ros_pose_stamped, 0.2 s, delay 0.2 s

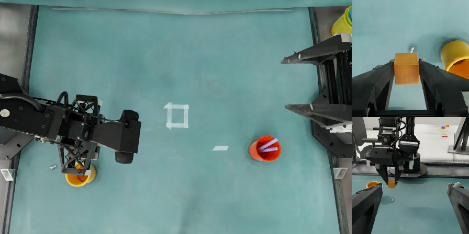R -2 -183 306, 1 100 2, 100 -1 4, 66. L -61 185 117, 0 1 -100, -99 11 0, 24. Camera -132 6 668, 21 -1 -98, -1 -100 1
right_pose: {position: {x: -0.0017, y: -0.1830, z: 0.3062}, orientation: {x: -0.487, y: -0.502, z: -0.517, w: 0.494}}
right_gripper: {position: 0.0662}
left_pose: {position: {x: -0.0606, y: 0.1848, z: 0.1170}, orientation: {x: -0.668, y: 0.744, z: 0.003, w: 0.006}}
left_gripper: {position: 0.0236}

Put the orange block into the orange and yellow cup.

right_pose: {position: {x: -0.0016, y: -0.1830, z: 0.3062}, orientation: {x: -0.487, y: -0.501, z: -0.517, w: 0.494}}
left_pose: {position: {x: -0.1099, y: 0.2130, z: 0.1165}, orientation: {x: -0.694, y: 0.720, z: 0.000, w: 0.003}}
left_gripper: {position: 0.0116}
